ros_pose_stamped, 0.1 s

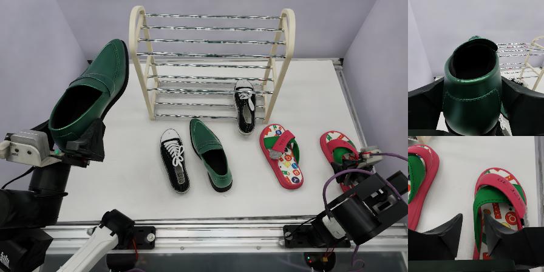R 232 -415 68, 93 25 -26, 26 -97 0, 37. L 140 300 480, 94 -16 29, -18 -98 4, 76. Camera -169 48 948, 50 0 -87, -1 -100 0
right_pose: {position: {x: 0.2318, y: -0.4148, z: 0.0682}, orientation: {x: -0.788, y: -0.105, z: -0.602, w: 0.077}}
right_gripper: {position: 0.0369}
left_pose: {position: {x: 0.1399, y: 0.3000, z: 0.4796}, orientation: {x: 0.593, y: -0.038, z: 0.800, w: 0.082}}
left_gripper: {position: 0.0765}

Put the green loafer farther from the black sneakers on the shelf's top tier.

right_pose: {position: {x: 0.2330, y: -0.4143, z: 0.0639}, orientation: {x: -0.792, y: -0.104, z: -0.596, w: 0.079}}
right_gripper: {position: 0.0361}
left_pose: {position: {x: 0.1996, y: 0.2442, z: 0.5093}, orientation: {x: 0.570, y: -0.057, z: 0.811, w: 0.117}}
left_gripper: {position: 0.0658}
